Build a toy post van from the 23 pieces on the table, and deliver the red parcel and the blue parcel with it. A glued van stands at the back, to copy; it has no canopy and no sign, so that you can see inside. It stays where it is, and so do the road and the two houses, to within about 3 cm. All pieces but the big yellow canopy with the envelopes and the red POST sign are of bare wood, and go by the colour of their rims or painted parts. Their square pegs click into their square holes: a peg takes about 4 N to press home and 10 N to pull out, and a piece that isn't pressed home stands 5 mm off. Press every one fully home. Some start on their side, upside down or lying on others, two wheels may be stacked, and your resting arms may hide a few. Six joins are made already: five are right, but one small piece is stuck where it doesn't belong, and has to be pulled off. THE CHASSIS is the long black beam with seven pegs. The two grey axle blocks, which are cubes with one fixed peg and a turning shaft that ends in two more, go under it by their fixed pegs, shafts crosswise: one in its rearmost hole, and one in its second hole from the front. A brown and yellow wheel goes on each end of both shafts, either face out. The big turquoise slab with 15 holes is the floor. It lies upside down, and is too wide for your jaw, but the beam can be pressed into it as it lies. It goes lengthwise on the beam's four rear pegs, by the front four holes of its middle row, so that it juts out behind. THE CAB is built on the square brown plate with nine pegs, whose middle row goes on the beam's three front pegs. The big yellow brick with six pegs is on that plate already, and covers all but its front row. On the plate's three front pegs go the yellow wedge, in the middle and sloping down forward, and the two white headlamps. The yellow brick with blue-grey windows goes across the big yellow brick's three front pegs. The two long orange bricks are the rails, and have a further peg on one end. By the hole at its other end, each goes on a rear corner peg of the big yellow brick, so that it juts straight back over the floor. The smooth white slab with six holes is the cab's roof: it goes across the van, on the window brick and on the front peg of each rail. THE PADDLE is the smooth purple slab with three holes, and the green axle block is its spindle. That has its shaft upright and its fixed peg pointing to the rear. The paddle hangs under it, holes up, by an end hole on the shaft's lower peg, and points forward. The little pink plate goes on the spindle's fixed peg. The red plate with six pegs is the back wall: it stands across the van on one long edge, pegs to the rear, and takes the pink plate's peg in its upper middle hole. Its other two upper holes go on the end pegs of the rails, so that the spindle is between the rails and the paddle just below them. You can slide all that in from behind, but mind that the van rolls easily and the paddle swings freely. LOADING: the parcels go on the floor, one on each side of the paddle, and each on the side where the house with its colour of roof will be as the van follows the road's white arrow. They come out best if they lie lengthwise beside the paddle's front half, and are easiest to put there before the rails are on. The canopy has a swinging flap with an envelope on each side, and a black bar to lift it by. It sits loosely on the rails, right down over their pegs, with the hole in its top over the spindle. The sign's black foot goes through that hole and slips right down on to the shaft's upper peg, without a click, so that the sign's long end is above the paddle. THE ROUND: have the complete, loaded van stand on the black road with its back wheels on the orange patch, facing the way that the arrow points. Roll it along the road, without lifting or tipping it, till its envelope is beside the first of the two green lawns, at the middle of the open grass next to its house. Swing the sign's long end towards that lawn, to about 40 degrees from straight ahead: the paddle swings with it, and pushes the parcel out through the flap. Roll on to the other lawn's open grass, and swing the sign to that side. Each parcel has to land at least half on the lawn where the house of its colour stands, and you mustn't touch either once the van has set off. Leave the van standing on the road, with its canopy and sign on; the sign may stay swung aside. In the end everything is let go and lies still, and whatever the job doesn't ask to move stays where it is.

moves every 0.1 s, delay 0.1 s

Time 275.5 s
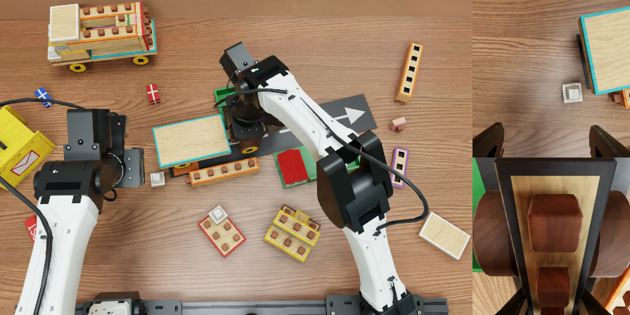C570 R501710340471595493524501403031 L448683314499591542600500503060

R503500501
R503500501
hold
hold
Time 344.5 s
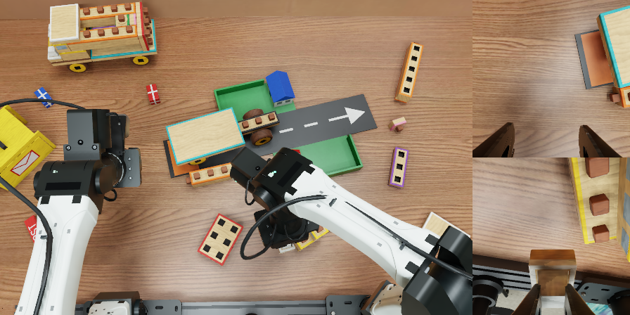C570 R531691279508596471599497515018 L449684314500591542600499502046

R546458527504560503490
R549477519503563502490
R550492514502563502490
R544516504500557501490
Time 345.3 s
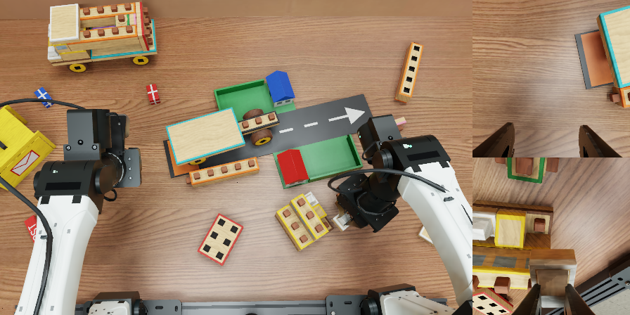C570 R557697288478596482559498419018 L449684314500591542600499502046

R493525500499506500490
R493519500499504500490
R494514499
R497506499
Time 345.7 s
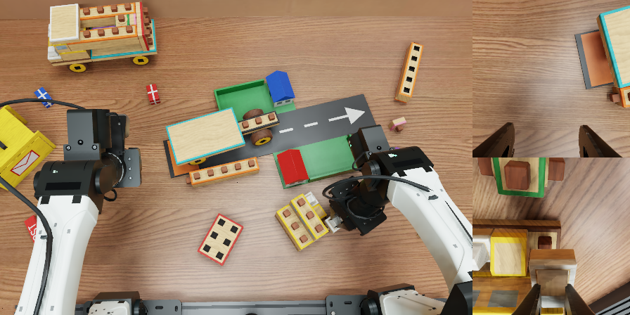C570 R555705288477596483554498416018 L449684314500591542600499502046

R499502499
hold
hold
hold
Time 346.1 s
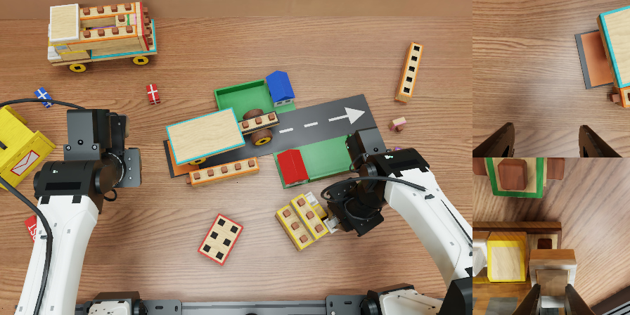C570 R554706288477596482553497415018 L449684314500591542600499502046

R499501500502500499490
R499502500503501498490
R498503500502501498490
R497503501502501498490
R498501502
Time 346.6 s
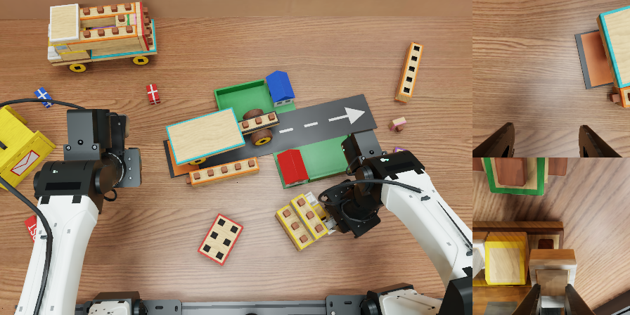C570 R553707288477596484553498415018 L449684314500591542600499502046

hold
R502499501
R502499501
R502500501
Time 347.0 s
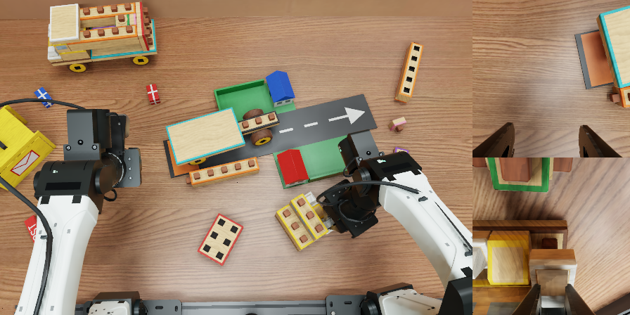C570 R553708288478596484553498415018 L449684314500591542600499502046

R502500501
R502499501
hold
hold
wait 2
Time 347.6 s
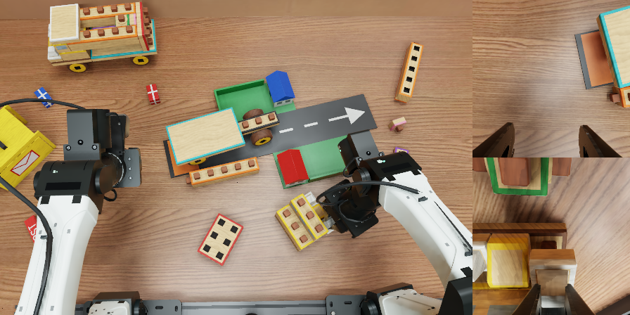C570 R553708288479596484553498415018 L449684314500591542600499502046

hold
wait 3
R499502501
R498505502501501500490
R498506501
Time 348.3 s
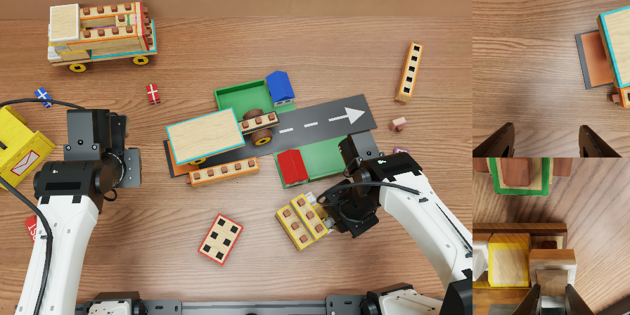C570 R553708289478597486553499415018 L449684314500591542600499502046

R499507499
R499505499
R499503499
R500503499
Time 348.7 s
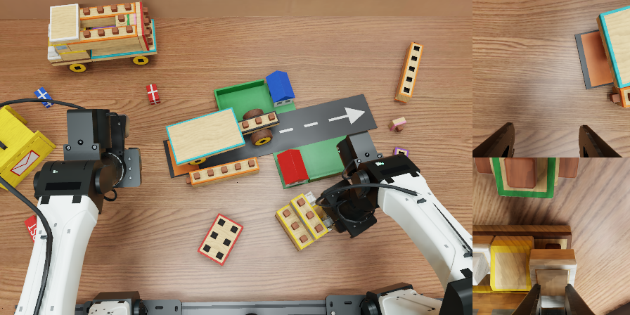C570 R552709289479597486552499415018 L449684314500591542600499502046

R500503499
R500503499
R500502499
hold
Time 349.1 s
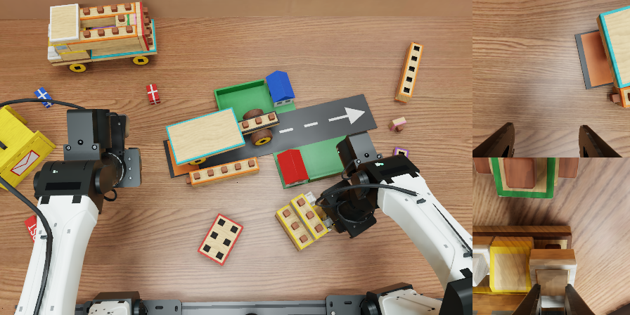C570 R552709289479597486552499415018 L449684314500591542600499502046

hold
hold
R499502500
hold
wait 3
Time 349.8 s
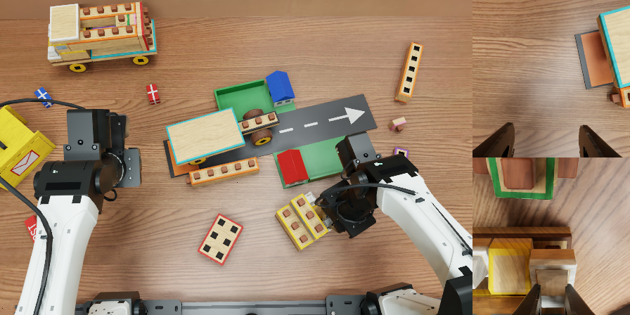C570 R552710289479597486552499415018 L449684314500591542600499502046

hold
R500501500
R500501499
R500502499
R500502500
R500502500
R500502499
